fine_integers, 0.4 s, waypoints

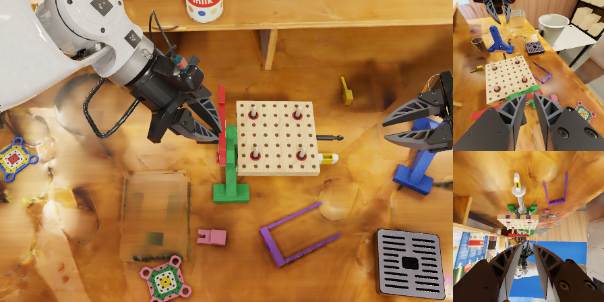R 380 -229 225, 4 89 -45, -100 3 -2, 21. L 393 49 204, -26 -62 -74, -93 37 2, 22. Camera 94 39 784, 42 -1 -91, -4 -100 0
38036,-22910,22492,-15200,15488,9168,2143,39328,4933,20416,13973,-20396,5195,2199

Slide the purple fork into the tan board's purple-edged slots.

38037,-22917,22486,-15187,15491,9178,2242,39395,8975,21894,14014,-20389,5240,2240
